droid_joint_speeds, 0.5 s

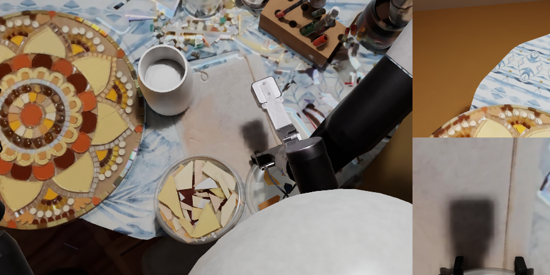R joints 71 47 -129 -131 125 -29 -69, 207 -171 15, 27 -6 -96, -21 -98 0, 52. L joints -16 19 8 -103 -28 60 8, 563 233 178, 79 -12 -60, -14 -99 1, 69. Camera 165 15 1019, 13 -9 -99, -56 -83 0

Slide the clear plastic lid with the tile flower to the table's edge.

[0.05, 0.02, 0.02, -0.02, 0.04, 0.04, -0.01, 0.25, 0.00, 0.00, 0.00, 0.00, 0.00, 0.00, 0.00, 0.00]
